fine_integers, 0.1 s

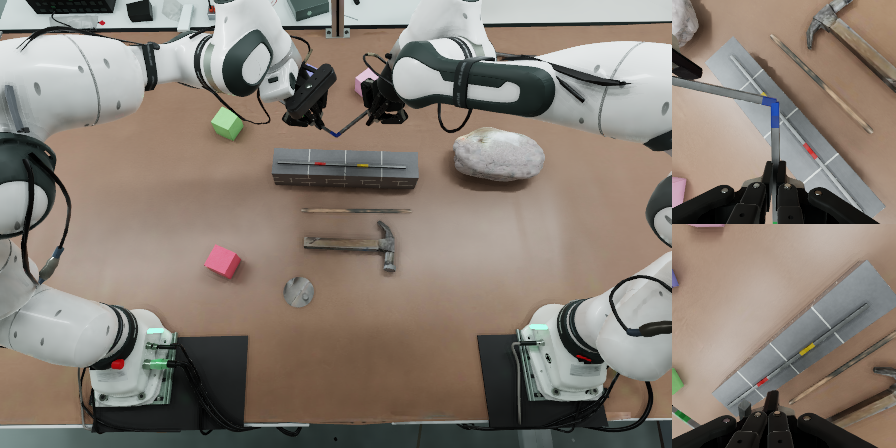R 462 -63 247, -3 32 -95, -69 -69 -21, 0. L 468 61 232, -10 -35 -93, -69 69 -19, 7. Camera -87 20 1037, 35 0 -94, -1 -100 -1
46230,-6293,24737,-26363,10547,2130,21,46800,6104,23206,10628,-26834,4354,726

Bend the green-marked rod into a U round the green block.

47494,-4002,24409,-26167,10646,2408,0,46355,6171,22595,9137,-27757,4338,0
